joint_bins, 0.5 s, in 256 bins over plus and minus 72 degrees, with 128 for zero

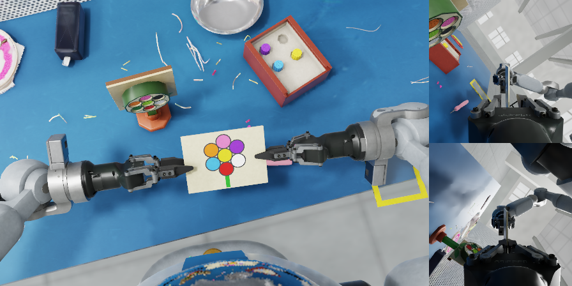R joints -68 29 -5 95 -108 22 69, 276 -109 174, -1 100 1, -58 -1 82, 3. L joints 68 -33 10 -99 -76 21 57, 277 27 178, 1 -100 1, -58 0 82, 29. Camera 80 2 1021, 27 -4 -96, -13 -99 0

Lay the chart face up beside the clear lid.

104 122 133 129 145 109 123 0 147 139 120 122 117 106 118 76
